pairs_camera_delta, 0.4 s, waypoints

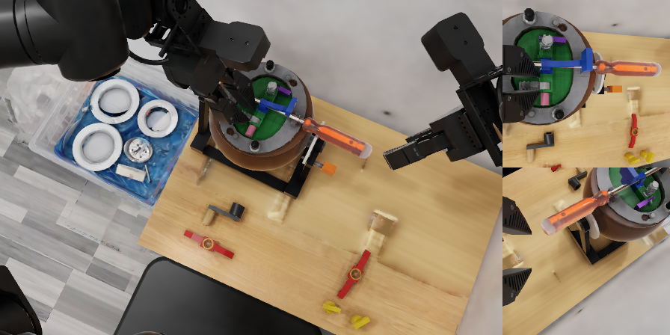R 232 -24 670, -25 18 95, 84 -46 30, 43. L -14 -93 705, 38 34 86, -44 88 -15, 16. Camera 884, 0 -23 -97

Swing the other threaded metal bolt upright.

R: position x=+0 y=+0 z=+0 grip=+1 | L: position x=+2 y=+5 z=+9 rotation rx=+0.2 ry=+0.2 rz=+0.2 grip=+1
